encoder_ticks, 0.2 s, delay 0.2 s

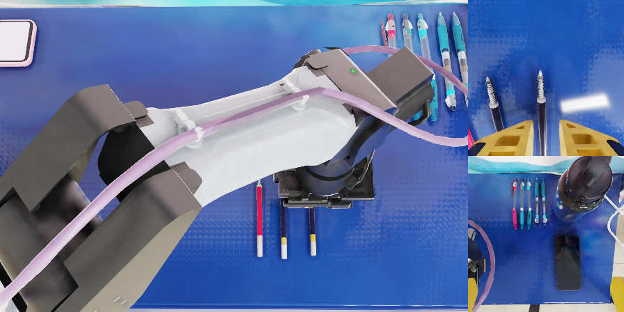R joints -13 76 98 -84 -6 -12, 270 -276 313, 47 0 -88, 0 -100 1, 93. L joints -52 119 84 -55 -1 -52, 236 -75 21, 1 0 -100, -1 -100 0, 14. Camera 9 -1 714, 37 3 -93, 1 -100 -3
1896,2918,3167,1090,1979,1911,93,1452,3403,3006,1425,2041,1457,14

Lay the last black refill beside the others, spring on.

1896,2918,3167,1090,1979,1911,93,1475,3253,3110,1168,2042,1475,75
